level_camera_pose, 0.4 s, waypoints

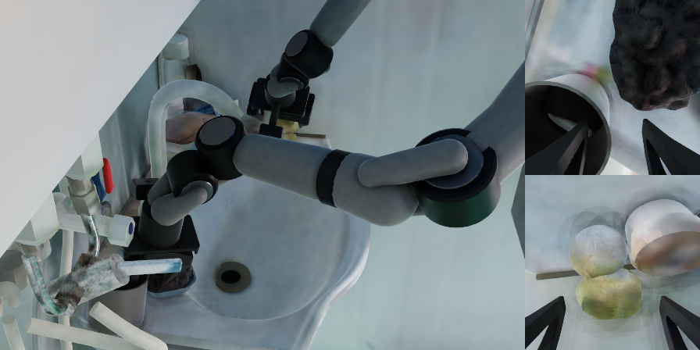R 39 628 1160, 6 84 54, -97 -8 22, 75. L -161 638 706, -24 97 10, 93 19 32, 44. Camera 830, 0 55 84, 100 0 0
R510657540506584554403492522075 L460659426476597510593519532044

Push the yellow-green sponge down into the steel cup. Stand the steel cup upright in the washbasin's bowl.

R511661542507584554403493522076 L459659427475596510592520532045
